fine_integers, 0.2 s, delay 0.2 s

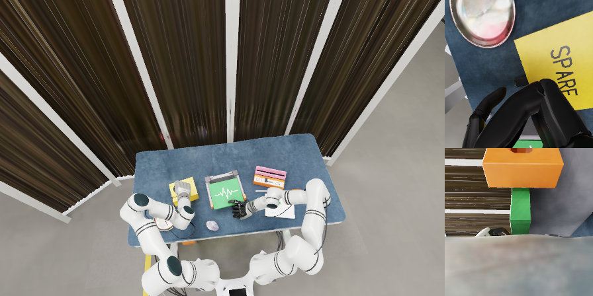R 353 -13 71, 69 73 1, 2 0 -100, 18, tips -16 98 105, -35 116 133, -30 86 77, -42 85 60, -61 80 54. L 397 225 107, -17 2 -98, 98 -11 -18, 36, tips 11 92 115, 33 122 142, 31 83 84, 45 84 68, 61 80 58. Camera -95 34 1296, 55 -3 -83, -10 -99 -3
35268,-1310,7122,-14836,5788,-6033,1799,-1631,9838,10540,-3469,11558,13294,-3009,8626,7742,-4200,8550,5983,-6096,8044,5382,39661,22489,10668,-22379,-20061,1792,3574,1066,9155,11505,3349,12199,14205,3067,8290,8352,4459,8391,6763,6083,8047,5761

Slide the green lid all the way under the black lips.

33076,-1630,7092,-14833,5788,-6043,2524,-1617,9853,10503,-3461,11495,13272,-3006,8628,7735,-4200,8550,5983,-6096,8044,5382,39658,22514,10668,-22384,-20057,1783,4023,1045,9193,11437,3344,12119,14185,3067,8290,8352,4459,8391,6763,6078,8050,5750
